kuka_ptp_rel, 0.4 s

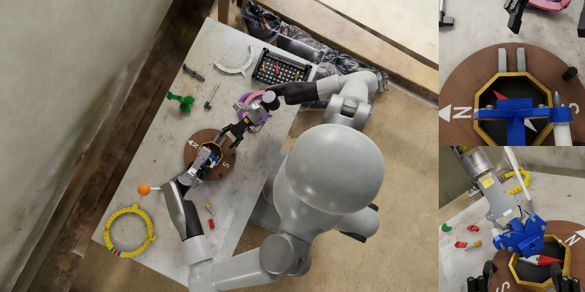R joints -14 44 -28 -98 45 -2 35, 312 -68 134, 42 88 -22, 78 -48 -41, 69. L joints -51 40 78 -85 -11 23 -55, 371 84 77, -7 -46 -89, -99 14 1, 18. Camera 256 127 1434, 6 -12 -99, -91 -42 0

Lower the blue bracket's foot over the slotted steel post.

R: GRIP(65.4)
L: PTP_REL {A1 0.06, A2 -0.09, A3 0.04, A4 0.21, A5 0.03, A6 -0.18, A7 0.04}
L: GRIP(0.0)
